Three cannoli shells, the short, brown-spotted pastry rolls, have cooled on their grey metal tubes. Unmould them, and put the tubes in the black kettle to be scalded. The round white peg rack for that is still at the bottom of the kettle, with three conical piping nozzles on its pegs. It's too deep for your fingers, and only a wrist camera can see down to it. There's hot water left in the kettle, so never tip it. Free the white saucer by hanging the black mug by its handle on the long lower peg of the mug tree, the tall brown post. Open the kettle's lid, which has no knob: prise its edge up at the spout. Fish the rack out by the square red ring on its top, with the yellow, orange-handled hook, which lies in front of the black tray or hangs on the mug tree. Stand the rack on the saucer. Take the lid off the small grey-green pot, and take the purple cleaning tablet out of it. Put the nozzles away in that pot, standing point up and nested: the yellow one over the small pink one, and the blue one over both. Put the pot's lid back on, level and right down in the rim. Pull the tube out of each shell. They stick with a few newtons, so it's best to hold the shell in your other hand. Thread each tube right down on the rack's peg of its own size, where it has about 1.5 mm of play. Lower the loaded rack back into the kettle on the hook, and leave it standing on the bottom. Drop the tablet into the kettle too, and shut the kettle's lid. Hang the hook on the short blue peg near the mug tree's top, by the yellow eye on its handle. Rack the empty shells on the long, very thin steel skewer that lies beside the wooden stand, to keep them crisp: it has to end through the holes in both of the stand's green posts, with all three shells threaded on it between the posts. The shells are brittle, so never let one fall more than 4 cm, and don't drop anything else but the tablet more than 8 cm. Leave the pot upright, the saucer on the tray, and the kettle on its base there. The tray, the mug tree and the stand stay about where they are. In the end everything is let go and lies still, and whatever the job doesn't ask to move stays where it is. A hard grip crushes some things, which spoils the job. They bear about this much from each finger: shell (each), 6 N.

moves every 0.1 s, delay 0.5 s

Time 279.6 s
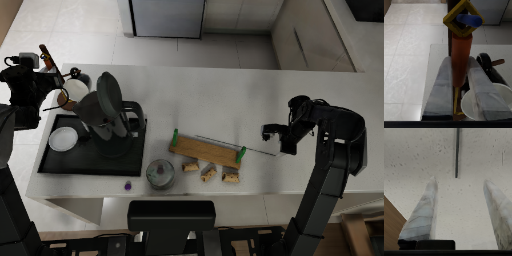C560 R595699346500600500522500598048 L389658395493529595600500507016

R500500500500500500495 L501494481
R500500500500500500495 L502493472
R500500500500500500495 L503493467499500501500
R500500500500500500495 L507502464496499500500
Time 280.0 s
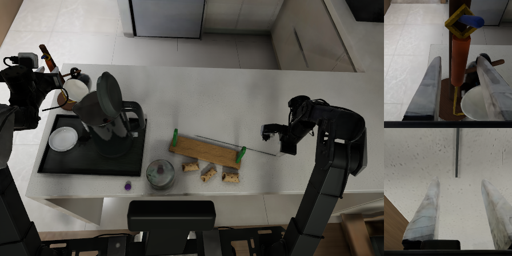C560 R595699346500600500523500597041 L389658395493529595600499507037

R500500500500500500495 L510508464494499499500
R500500500500500500495 L512513465493499499500
R500500500500500500495 L513513465493499499500
R500500500500500500495 L513513464492499499500
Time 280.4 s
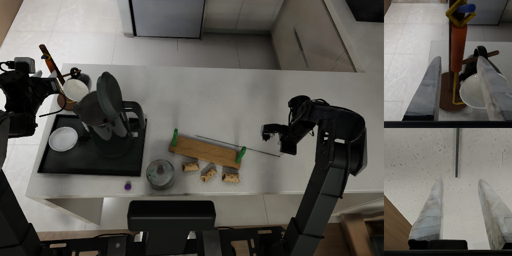C560 R595699346500600500523500597034 L390656385493530595600499507037

R500500500500500500495 L513512464492499499500
R500500500500500500495 L510508474495500499500
L513507475495500499500
L516508471493499499500
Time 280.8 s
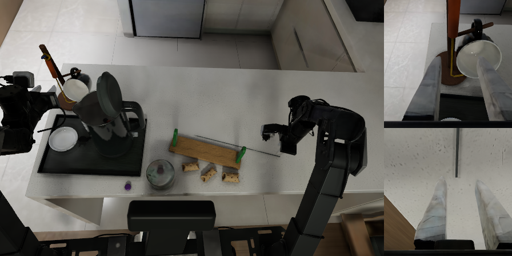C560 R595699346500600500523500597027 L393660372492538592600499510037

L521509465492500500500
L515505476495500500500
L516505476494500499500
L519505473493499499500
